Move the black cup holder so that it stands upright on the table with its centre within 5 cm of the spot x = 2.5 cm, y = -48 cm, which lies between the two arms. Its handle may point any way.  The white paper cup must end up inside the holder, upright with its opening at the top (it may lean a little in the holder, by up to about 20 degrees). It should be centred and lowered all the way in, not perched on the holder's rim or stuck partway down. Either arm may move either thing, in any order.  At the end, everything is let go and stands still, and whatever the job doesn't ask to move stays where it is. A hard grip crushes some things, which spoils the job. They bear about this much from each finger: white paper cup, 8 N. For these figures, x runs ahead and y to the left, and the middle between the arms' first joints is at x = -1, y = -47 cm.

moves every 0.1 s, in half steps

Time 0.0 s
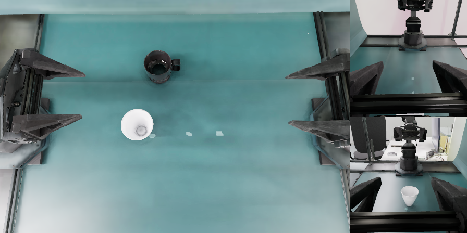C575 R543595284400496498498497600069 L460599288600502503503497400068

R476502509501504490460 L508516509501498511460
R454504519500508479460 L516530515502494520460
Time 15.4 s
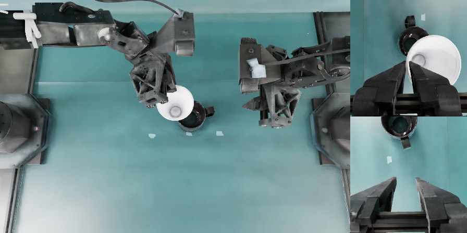C575 R535633297459591502505500600026 L499633303552584485506479402002

R498500506 L518502491
R499498504 L513504491
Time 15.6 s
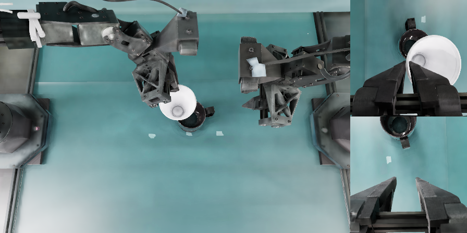C575 R535633297459591502505500600026 L500633303552584485506479402002

L509504490
L505504489
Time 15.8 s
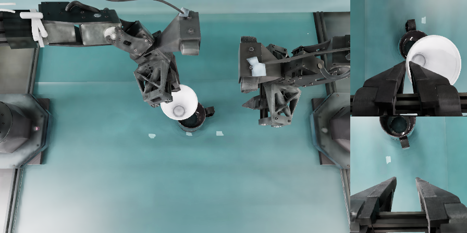C575 R535633297459591502505500600026 L501633304552584485506479402002

L504502489
L503500490
L501502490
L501502490
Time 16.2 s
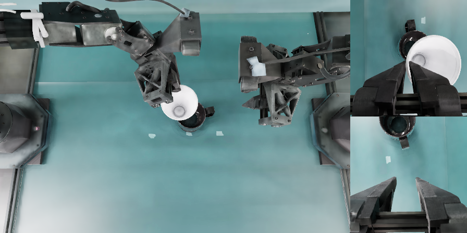C575 R536633297459591502505500600026 L501633303551584485506479402002

L501502490
L502500494
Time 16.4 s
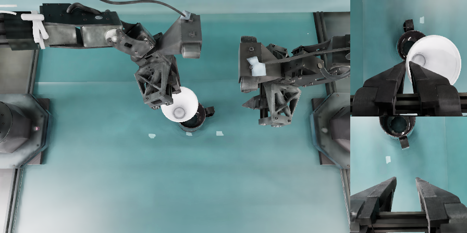C575 R536633297459591502505500600026 L501633302551585485505479402002

hold
hold
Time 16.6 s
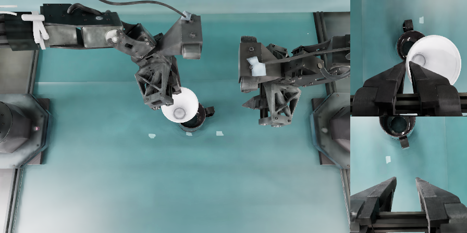C575 R536633297459591502505500600026 L501633302551585485504479402002

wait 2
L520504502503500499500
L541508504503498497500
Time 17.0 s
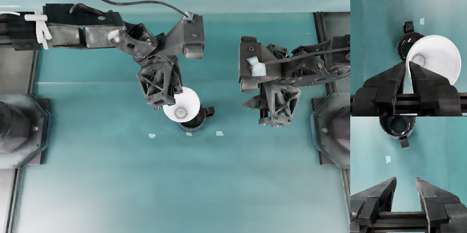C575 R536633297459591502505500600026 L503634303551585485505480402002

L539532502504500495500
L527548502502500494500
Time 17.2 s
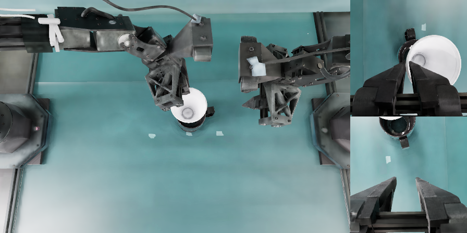C575 R536633297459591502505500600026 L507636303553584486505481402002

L512542502
L501544498
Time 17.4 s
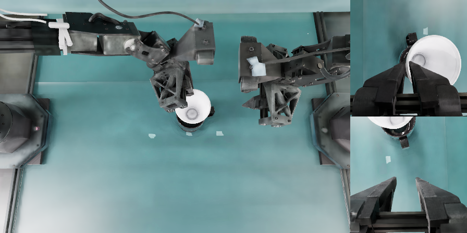C575 R536633297459591502505500600026 L508639303554583486505481402002

L494546498
L492544498
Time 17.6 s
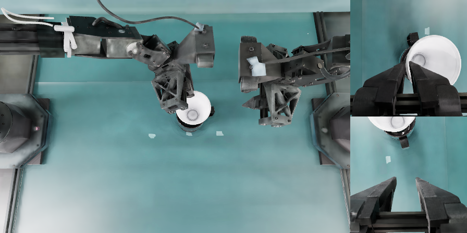C575 R536633297459591502505500600026 L509642303554583486505481402002

L490534497
L490528497
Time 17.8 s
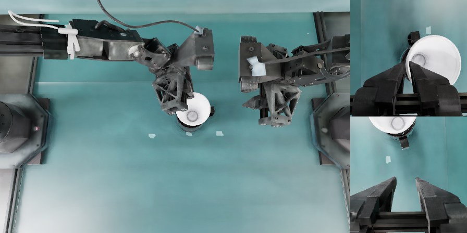C575 R535633297459591502505500600026 L509644303555583486505481402002

L490528497
L490528497
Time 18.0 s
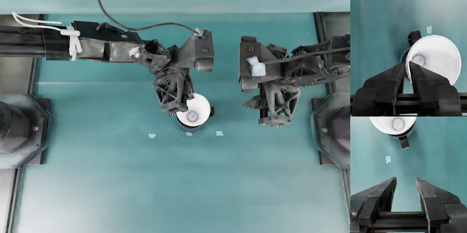C575 R535633297459591502505500600026 L509645303555583486505481402002

L490528497
L489522496
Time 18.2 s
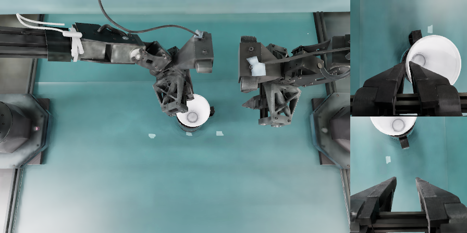C575 R535633297459591502505500600026 L509647303555583486505481402002

L490522497
L490522497
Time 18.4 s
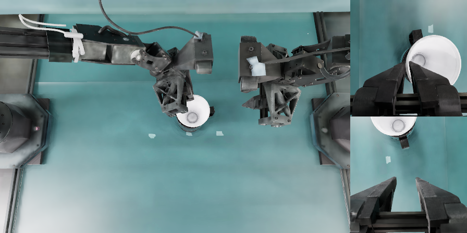C575 R535633297459591502505500600026 L509648303555583486505481402002

L490520497
L490516497
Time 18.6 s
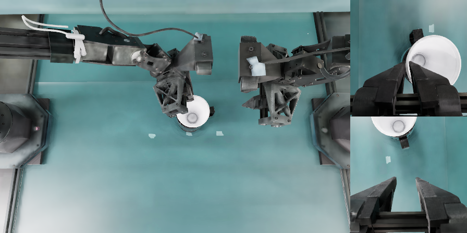C575 R535633297459591502505500600026 L509649303555583486505481402002

L490512497
L490510497
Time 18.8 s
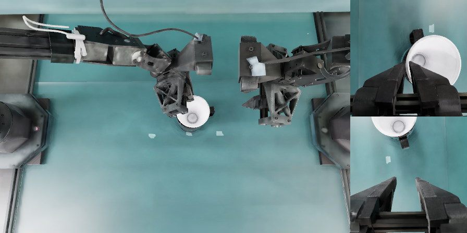C575 R535633297459591502505500600026 L509649303555583486505481402002

L489510496
L489510496
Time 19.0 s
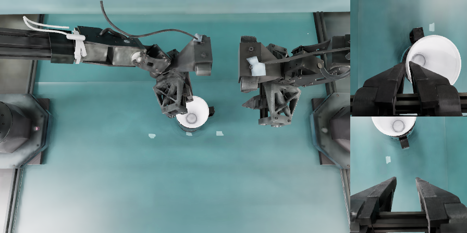C575 R535633297459591502505500600026 L508650303554583486505481402002

L492506498
L496502499
